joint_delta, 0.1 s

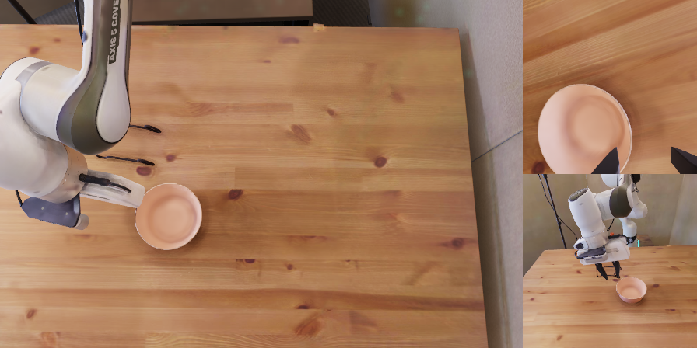R joints -25 23 6 -91 13 111 35, 646 -171 96, 7 27 -96, -26 -92 -28, 49. Camera 815 85 954, -23 0 -97, 4 100 -1

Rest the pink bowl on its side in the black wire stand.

R501500501500509503500501
